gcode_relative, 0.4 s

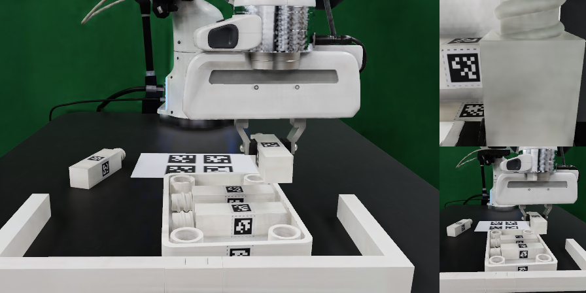R 520 51 96, 2 1 -100, 2 100 1, 30. Camera 1019 -65 239, -95 11 -28, 11 99 2

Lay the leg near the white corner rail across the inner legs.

G91 G1 X0.2 Y-0.4 Z-14.2 A0.0 B0.0 C0.0 S15.1
